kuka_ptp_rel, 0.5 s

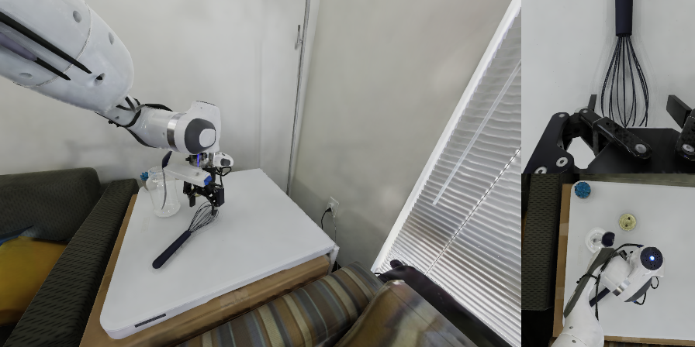R joints -6 69 25 -61 -25 117 8, 713 112 45, -16 1 -99, -15 99 3, 88. Camera 405 -299 440, 76 46 -45, 54 -84 5

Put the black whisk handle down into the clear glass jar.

PTP_REL {A1 0.08, A2 1.67, A3 -0.04, A4 0.87, A5 -0.33, A6 0.70, A7 -0.08}
